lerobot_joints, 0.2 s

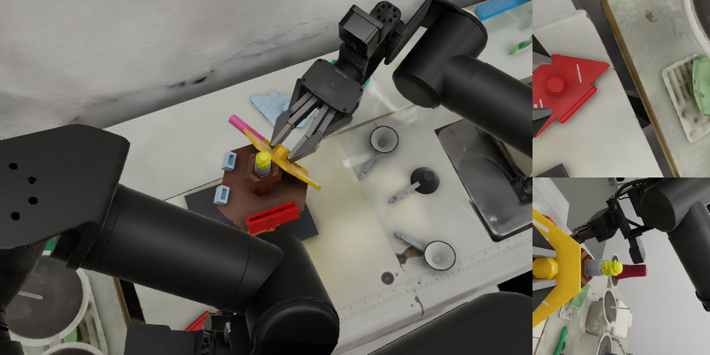R joints -38 -39 46 -80 -39 -8 89, 382 -84 201, -44 88 -19, 89 46 4, 22. L joints 85 178 54 -125 -61 -75 -48, 189 116 68, 17 26 -95, 90 -44 4, 43. Camera 148 47 799, 32 -14 -94, -39 -92 0
{"right_j1.pos": -37.7, "right_j2.pos": -39.2, "right_j3.pos": 45.7, "right_j4.pos": -80.3, "right_j5.pos": -39.3, "right_j6.pos": -8.0, "right_j7.pos": 89.2, "right_grip.pos": 21, "left_j1.pos": 84.9, "left_j2.pos": 177.8, "left_j3.pos": 54.2, "left_j4.pos": -124.8, "left_j5.pos": -60.6, "left_j6.pos": -75.5, "left_j7.pos": -47.7, "left_grip.pos": 40}

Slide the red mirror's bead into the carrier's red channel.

{"right_j1.pos": -37.7, "right_j2.pos": -39.2, "right_j3.pos": 45.7, "right_j4.pos": -80.3, "right_j5.pos": -39.3, "right_j6.pos": -8.0, "right_j7.pos": 89.2, "right_grip.pos": 0, "left_j1.pos": 84.9, "left_j2.pos": 177.8, "left_j3.pos": 54.0, "left_j4.pos": -124.9, "left_j5.pos": -60.6, "left_j6.pos": -75.5, "left_j7.pos": -47.7, "left_grip.pos": 41}
